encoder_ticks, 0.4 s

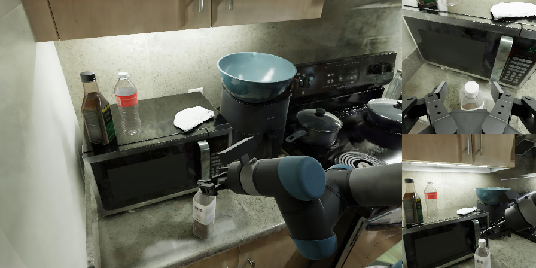R joints -164 -102 142 -185 -94 3, 422 239 271, 80 15 -58, 18 -98 1, 66. Camera -12 520 748, 73 -41 -55, -49 -87 0
180,887,3665,-52,975,2081,66

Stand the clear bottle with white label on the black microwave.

164,880,3696,-80,993,2071,66
